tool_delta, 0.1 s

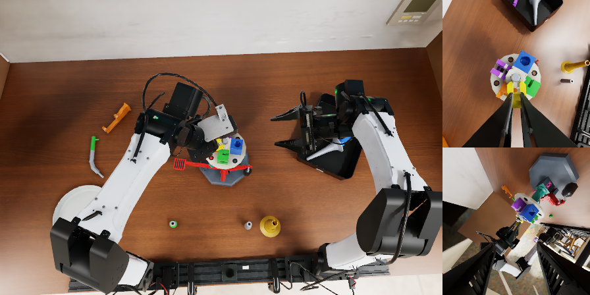R 144 667 307, -92 38 7, 20 63 -75, 64. L -20 704 287, 46 87 19, 39 -1 -92, 12. Camera 903, 0 93 37, 100 0 0

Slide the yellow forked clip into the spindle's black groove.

R500500500500500500501 L503500499500502502488
